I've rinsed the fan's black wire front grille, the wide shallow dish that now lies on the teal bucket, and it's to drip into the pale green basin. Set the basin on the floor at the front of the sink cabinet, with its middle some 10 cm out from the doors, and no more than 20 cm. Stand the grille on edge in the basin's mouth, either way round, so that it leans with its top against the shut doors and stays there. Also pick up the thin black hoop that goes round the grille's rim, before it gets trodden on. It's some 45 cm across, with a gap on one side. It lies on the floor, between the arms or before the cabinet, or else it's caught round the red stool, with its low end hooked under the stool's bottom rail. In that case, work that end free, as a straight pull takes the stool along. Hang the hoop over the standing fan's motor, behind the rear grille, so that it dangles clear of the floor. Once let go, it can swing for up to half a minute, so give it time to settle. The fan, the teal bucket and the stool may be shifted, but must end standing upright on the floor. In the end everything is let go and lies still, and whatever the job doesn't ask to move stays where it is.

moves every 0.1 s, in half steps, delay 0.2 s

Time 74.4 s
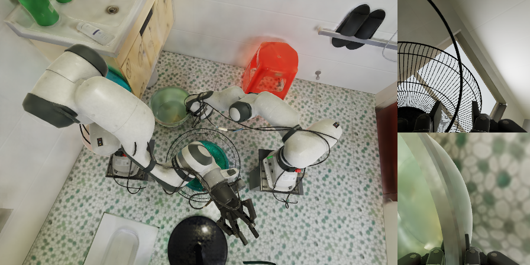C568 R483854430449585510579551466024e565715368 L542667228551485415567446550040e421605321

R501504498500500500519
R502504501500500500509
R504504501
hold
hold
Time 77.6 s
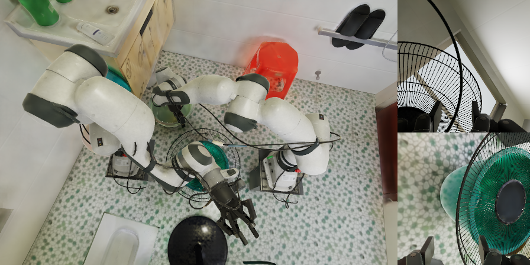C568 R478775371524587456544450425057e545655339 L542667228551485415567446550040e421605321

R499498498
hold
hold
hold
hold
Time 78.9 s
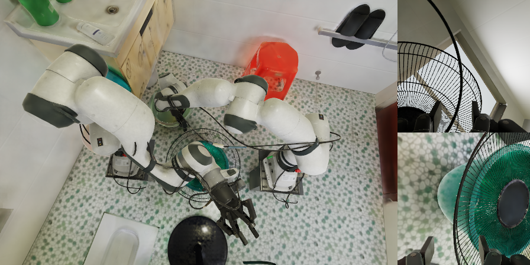C568 R481787365525586455543449426057e544657338 L542667228551485415567446550040e421605321

R508540480
R505534485
R502518494500500500460
R499506498500500500460
R498498501500500500460
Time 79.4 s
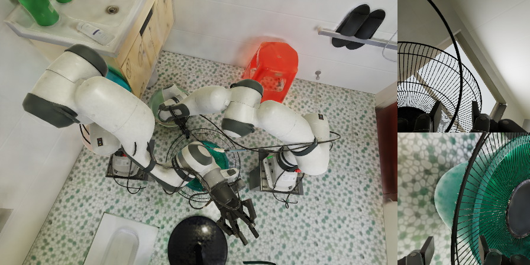C568 R484797360524586455543449426056e542660337 L542667228551485415567446550040e421605321

R498500501500500500460
R500500500500500500465
R500500500500500500476
R500500500500500500486
R500500500500498500492
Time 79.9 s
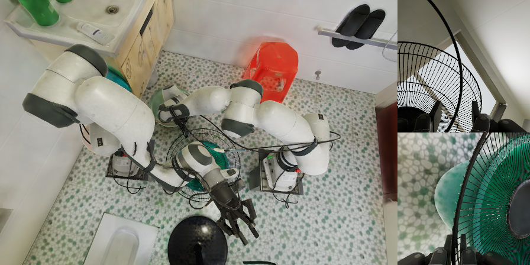C568 R484797360524586455543449426007e542660337 L542667228551485415567446550040e421605321

R500500500500498500493
R500500500500500500493
R500480500
R500458500
R501422498
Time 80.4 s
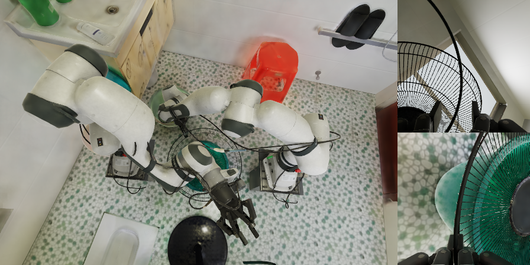C568 R484797360524586455543449426006e542659336 L542667228551485415567446550040e421605321

R504402495
R499404516500484506493
R498418541502468513493
R493424571506462521493
R489418580507462525493
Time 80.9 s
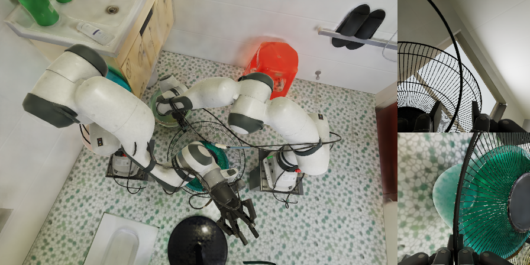C568 R483777363524588458552452429006e547647335 L542667228551485415567446550040e421605321

R481412590509466532493
R482420589509470534493
R477430591509474538493
R473432590511478539493
R465432590512484543493
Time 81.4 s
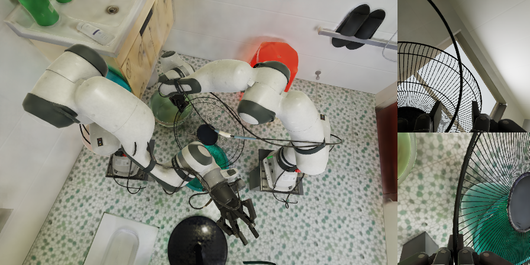C568 R478756387509596472583477449006e555637339 L542667228551485415567446550040e421605321

R462434591513486546493
R458440592515490546493
R454444591517492547493
R447450586519494548493
R444454588522496546493
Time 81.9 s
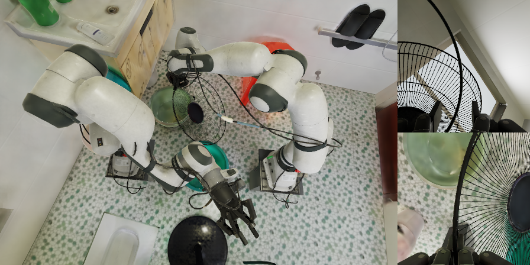C568 R467737416469594486590524463006e565631346 L542667228551485415567446550040e421605321

R439462584522500544493
R431468584524502545493
R428480574525502543494
R427488568525502541495
R433498551523502534495
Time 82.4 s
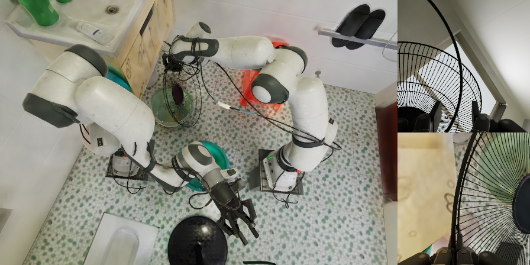C568 R454729437438578503575561473005e568634354 L542667228551485415567446550040e421605321

R440506540522502530495
R453512524518502524495
R466514517513504519495
R485506508507502511495
R493496502
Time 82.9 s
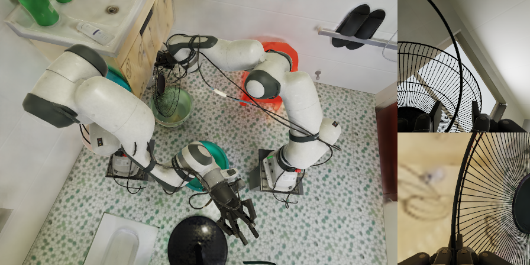C568 R440731447420558516556582486004e565647364 L542667228551485415567446550040e421605321

R496490499
R498492499
R498496499
hold
hold
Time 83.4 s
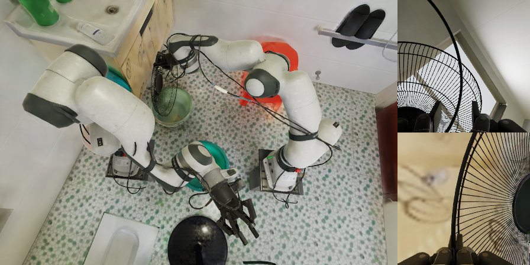C568 R438732448418555517553584488004e565650366 L542667228551485415567446550040e421605321

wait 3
R486520504497502497495
R475540507495502496495
R459562511493502494495
R456568514491502495495
R457560518492502493495
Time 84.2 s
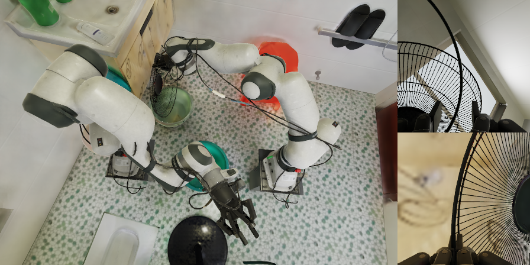C568 R434739448420557517555582484004e561657365 L542667228551485415567446550040e421605321

R459556517492502493495
R467546513493502494495
R472538508
R481530509497500497495
R483528507497500495495
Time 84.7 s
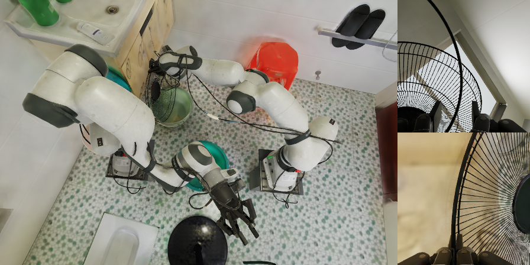C568 R425753451423562515558578477004e553678364 L542667228551485415567446550040e421605321

R484528506500500494495
R486524504
R493514502499500498522
R501506502499498498522e506532502
R503506503499498498521
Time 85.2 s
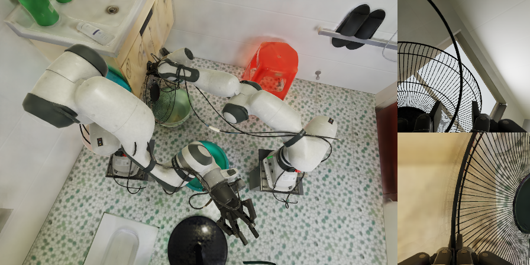C568 R421758452424564514560576476005e552694362 L542667228551485415567446550040e421605321

R501510498501500498511
R501514496e500502500
R503510497
hold
R503504503
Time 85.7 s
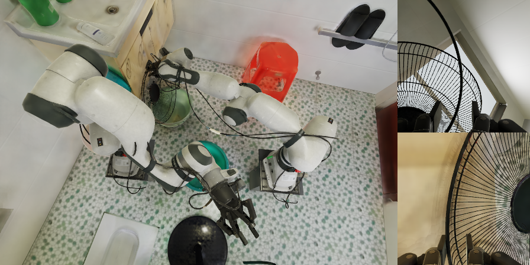C568 R421758452425564514560576476026e552697362 L542667228551485415567446550040e421605321

R502506501
hold
hold
hold
hold
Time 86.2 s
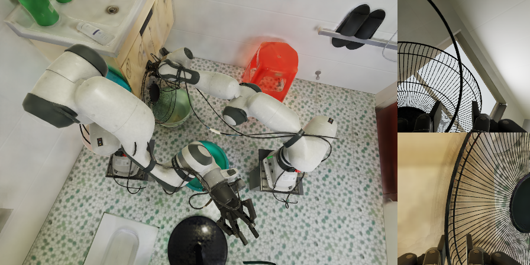C568 R421759452425565514561576476026e553694362 L542667228551485415567446550040e421605321

hold
R518486497
R533472493
R557448484e514318508
R575440479
R592456478498498499519
R600466474498498499519
R592472473500498500534
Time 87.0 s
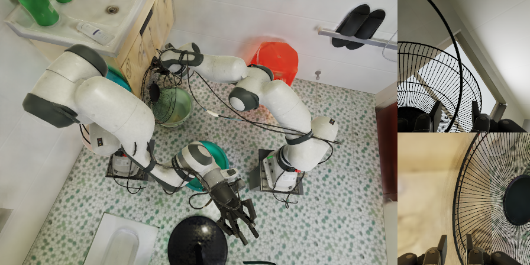C568 R434748451425565515561576476027e556665363 L542667228551485415567446550040e421605321

R582476477499500502524
R562484481499500502532
R548488485502498501522
R522490490502498501517
R504496495499500502511
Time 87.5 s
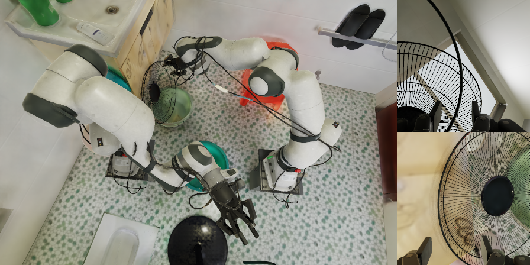C568 R456741446425565514561575476068e569642364 L542667228551485415567446550040e421605321

R494500498
R496500501
R496498501
hold
hold
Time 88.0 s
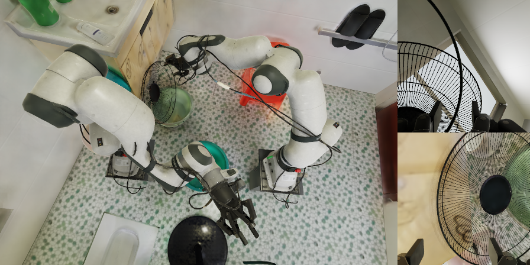C568 R457741445425565514561576476079e571640363 L542667228551485415567446550040e421605321

hold
hold
hold
hold
hold
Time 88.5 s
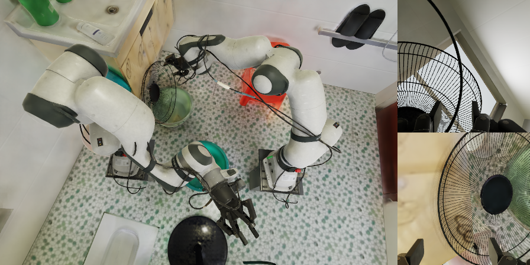C568 R457741445425564514561576476079e571640364 L542667228551485415567446550040e421605321

hold
hold
hold
hold
hold
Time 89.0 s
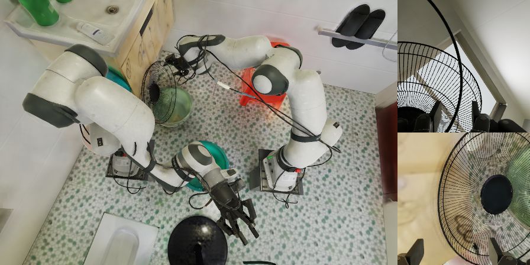C568 R457741445425564514561576476079e571640364 L542667228551485415567446550040e421605321

hold
hold
hold
hold
hold
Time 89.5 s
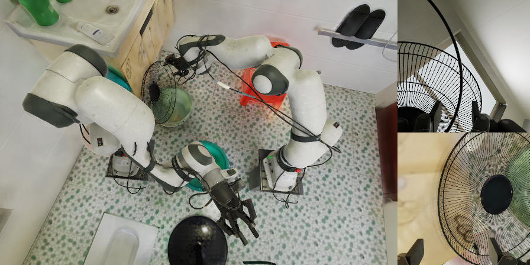C568 R457741445425564514561576476079e571640364 L542667228551485415567446550040e421605321

done
